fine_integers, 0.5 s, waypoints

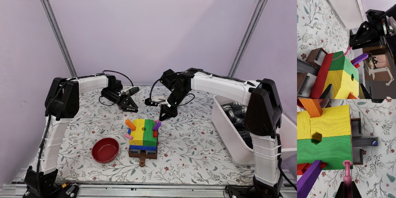R 286 -43 146, -6 42 -90, 99 -10 -11, 12. L 337 86 156, -42 -87 -26, -41 -7 91, 40. Camera -172 9 649, 77 2 -64, 2 -100 -1
28567,-4262,14649,-20620,-18240,-3437,1202,33682,8644,15604,16906,-7136,-710,4050

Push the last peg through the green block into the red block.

28603,-3376,13833,-21330,-18969,-2326,0,33673,8638,15591,16912,-7131,-724,4040
